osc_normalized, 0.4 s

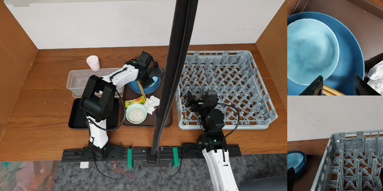R 242 -231 201, 100 8 -6, 7 -99 -12, 93. L 374 4 112, 32 -31 -90, -87 -47 -15, 34. Camera -174 35 914, 50 0 -87, -2 -100 -1

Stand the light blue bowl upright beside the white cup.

[0.000, 0.000, 0.000, 0.000, 0.000, 0.000, -1.00, 0.005, -0.021, -0.040, -0.004, -0.006, -0.010, 0.26]
